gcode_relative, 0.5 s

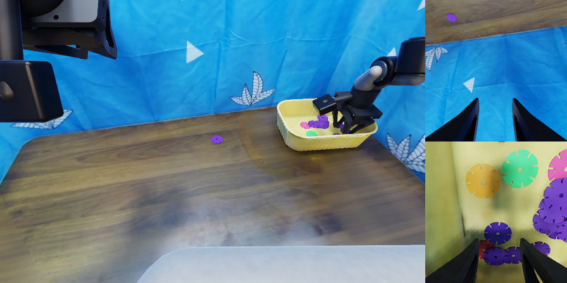R 492 -305 36, 0 0 -100, 99 11 0, 42. L 321 196 325, 60 0 -80, 0 100 0, 33. Base. Camera 65 59 429, 70 -1 -72, -1 -100 0

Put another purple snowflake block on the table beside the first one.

T1 G91 G1 X-0.3 Y-3.4 Z-6.7 A0.0 B-0.1 C-0.2 S42.5
T2 G91 G1 X0.0 Y0.0 Z0.0 A0.0 B0.0 C0.0 S34.5
